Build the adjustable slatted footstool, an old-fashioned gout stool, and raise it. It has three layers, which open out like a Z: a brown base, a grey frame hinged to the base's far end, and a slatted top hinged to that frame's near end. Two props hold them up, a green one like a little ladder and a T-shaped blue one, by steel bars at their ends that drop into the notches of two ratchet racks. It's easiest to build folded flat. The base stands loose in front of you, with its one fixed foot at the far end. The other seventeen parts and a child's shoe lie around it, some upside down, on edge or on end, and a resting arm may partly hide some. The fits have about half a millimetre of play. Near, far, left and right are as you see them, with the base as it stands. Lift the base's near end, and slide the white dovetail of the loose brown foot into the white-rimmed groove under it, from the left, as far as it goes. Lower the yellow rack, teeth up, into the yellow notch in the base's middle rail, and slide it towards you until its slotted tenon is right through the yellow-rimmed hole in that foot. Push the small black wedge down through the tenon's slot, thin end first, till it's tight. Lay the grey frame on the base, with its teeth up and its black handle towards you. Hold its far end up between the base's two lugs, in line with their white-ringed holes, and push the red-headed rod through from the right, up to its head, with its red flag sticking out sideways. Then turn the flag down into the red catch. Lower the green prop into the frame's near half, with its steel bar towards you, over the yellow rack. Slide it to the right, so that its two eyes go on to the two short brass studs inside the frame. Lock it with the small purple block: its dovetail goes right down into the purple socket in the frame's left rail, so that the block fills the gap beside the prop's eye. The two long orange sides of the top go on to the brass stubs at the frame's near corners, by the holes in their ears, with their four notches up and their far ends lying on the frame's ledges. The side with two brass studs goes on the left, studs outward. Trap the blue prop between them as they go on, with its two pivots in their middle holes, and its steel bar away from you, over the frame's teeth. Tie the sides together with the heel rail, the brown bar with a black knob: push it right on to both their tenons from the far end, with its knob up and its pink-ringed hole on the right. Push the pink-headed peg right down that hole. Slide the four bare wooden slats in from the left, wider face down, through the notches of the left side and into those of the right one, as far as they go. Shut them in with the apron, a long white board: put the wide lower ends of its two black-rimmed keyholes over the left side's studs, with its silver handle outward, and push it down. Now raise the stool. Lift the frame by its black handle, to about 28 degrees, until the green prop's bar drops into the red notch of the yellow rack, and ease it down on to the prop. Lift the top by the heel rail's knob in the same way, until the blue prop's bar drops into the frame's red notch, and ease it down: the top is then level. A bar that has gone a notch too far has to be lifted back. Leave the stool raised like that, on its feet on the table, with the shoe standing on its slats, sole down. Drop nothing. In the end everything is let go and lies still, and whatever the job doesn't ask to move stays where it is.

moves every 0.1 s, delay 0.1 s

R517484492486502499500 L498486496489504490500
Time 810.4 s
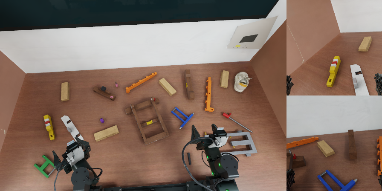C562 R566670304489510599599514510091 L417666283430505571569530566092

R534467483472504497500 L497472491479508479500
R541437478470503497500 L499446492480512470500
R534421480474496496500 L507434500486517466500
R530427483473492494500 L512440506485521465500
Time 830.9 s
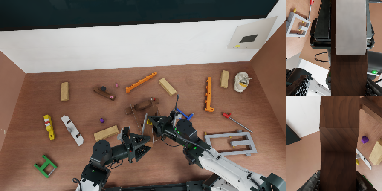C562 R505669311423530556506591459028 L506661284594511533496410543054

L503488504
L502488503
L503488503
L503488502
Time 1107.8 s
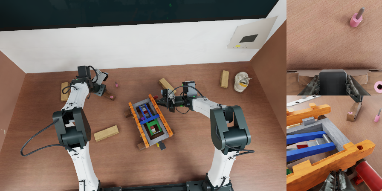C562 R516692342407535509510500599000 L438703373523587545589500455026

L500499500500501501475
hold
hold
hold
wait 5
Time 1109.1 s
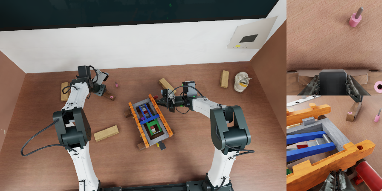C562 R516692342407535509510500599000 L438703372522588543589500454026

L517461499503490499490
L533457500506481499490
L553453493505471497490
L561445489506464496490
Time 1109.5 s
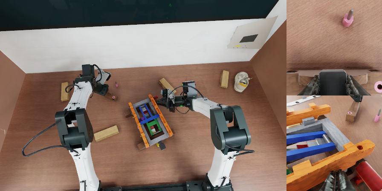C562 R516692342407535509510500599000 L448700371516589542593501462026

L558443489508458496490
L552447487507454496490
L548452486507451496490
L545453487507450496490
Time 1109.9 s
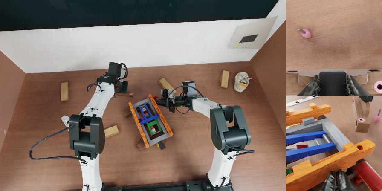C562 R516692342407535509510500599000 L472691365500590543600503494026

L541449494512452496490
L537457498513455496490
L521485492509465496490
L509503489508475497490
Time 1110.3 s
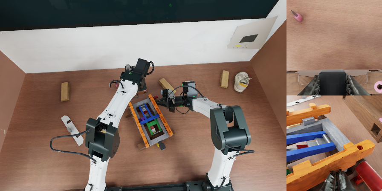C562 R516692342407535509510500599000 L489678361484587546596503528026

L501506487505484497490
L498501484502489498490
L496488491504492497490
L497481496506494497490
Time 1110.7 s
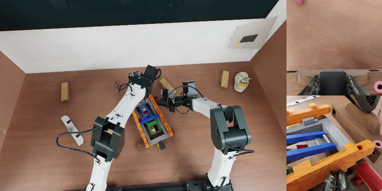C562 R516692342407535509510500599000 L491685357479588542593504538026

L497479498506495497490
L497477499507495497490
L497476500507496497490
L497476499507496497490
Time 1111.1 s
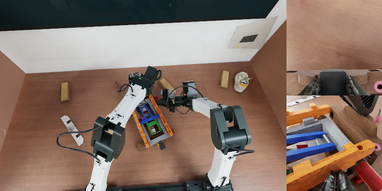C562 R516692342407535509510500599000 L491686357478588542592504539026

L498477500506497498490
L498483500504498498490
L499493500
hold
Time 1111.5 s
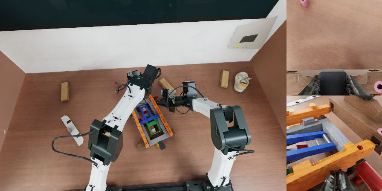C562 R516692342407535509510500599000 L490679357479586547591500541026

L500503500
L500503500
L500502500
L500502500
L500502500
L500502500
L500502500
L500502500
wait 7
L502503498
L504504496498500499490
L504504496
L504503497
L503503497
